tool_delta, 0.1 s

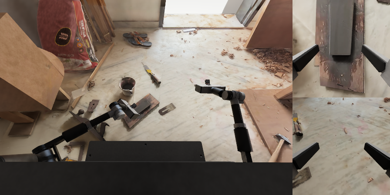R 410 753 548, -1 70 71, 100 2 0, 82. L -81 889 405, 32 90 30, 68 0 -73, 77. Base. Camera 954, 1 86 51, 100 -1 0

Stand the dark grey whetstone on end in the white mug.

R500500500500500500499 L498500503500500501497
